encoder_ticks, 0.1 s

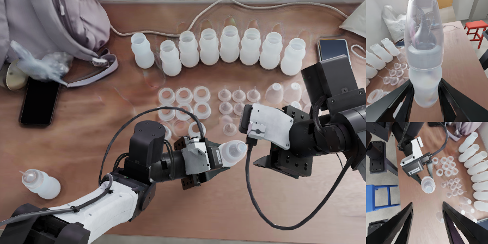R joints 20 75 70 -64 -29 -57, 235 -59 219, 13 56 -82, 99 -15 6, 56. L joints -19 81 21 26 45 39, 255 17 101, 32 -86 -40, -94 -26 -20, 45. Camera 3 9 839, 41 12 -91, 7 -99 -10
2272,2897,2840,1321,1718,1397,56,1835,2967,2281,2343,2565,2486,45

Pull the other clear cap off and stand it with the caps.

2309,2911,2803,1398,1734,1443,64,1835,2967,2282,2342,2565,2486,0
